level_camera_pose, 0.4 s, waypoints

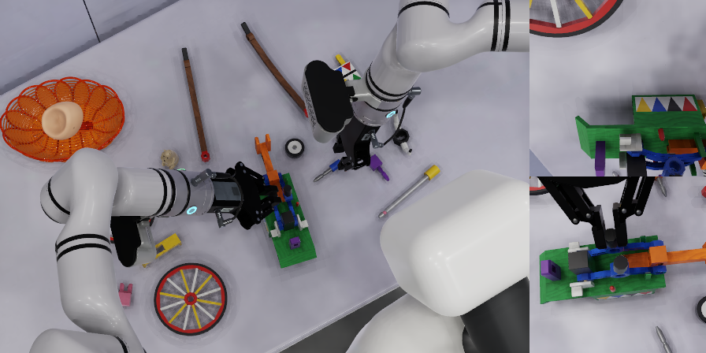R 113 1142 431, -19 97 -11, -21 7 98, 22. L 10 1111 359, 68 71 21, -29 -1 96, 10. Camera 1205, 0 94 33, 100 0 0
R528785358481597489479507598022 L502778340568571521471499596010

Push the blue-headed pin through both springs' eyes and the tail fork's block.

R529789361486598489442501582021 L503778340568571521471499596000
